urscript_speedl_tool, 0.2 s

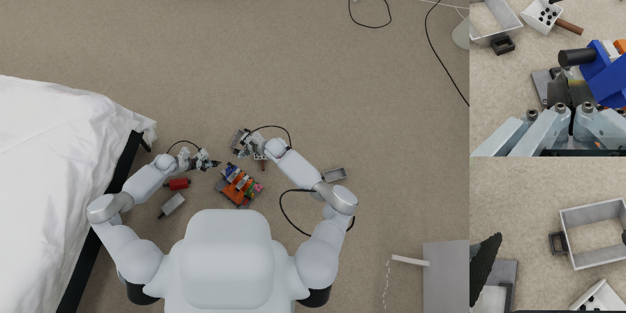R 28 1350 548, -51 78 37, 60 2 80, 100. L -73 1350 455, 81 55 21, 45 -34 -83, 0. Camera 1495, 0 94 34, 100 0 0

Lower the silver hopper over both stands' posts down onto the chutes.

speedl(in_tool([-0.036, 0.014, 0.027, 0.05, -0.09, -0.12]), a=5) # right
rq_move(103) # right
speedl(in_tool([0.000, 0.000, 0.000, 0.00, 0.00, 0.00]), a=5) # left
rq_move(255) # left
